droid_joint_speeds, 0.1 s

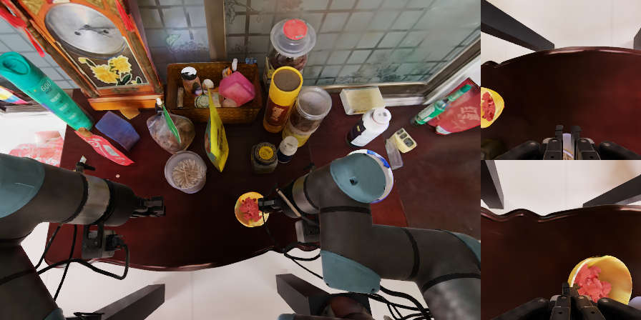R joints 81 -108 142 -121 -71 -10, 307 -178 302, 0 32 -95, 0 95 32, 3. L joints 39 -105 133 -133 -102 -53, 309 84 377, 0 -33 -95, 0 95 -33, 13. Camera 227 -82 939, 32 -5 -95, -7 -100 3

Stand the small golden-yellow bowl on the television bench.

[-0.90, 0.00, -0.08, 0.35, -0.14, -0.93, 1.00, 0.00, 0.00, 0.00, 0.00, 0.00, 0.00, 0.86]
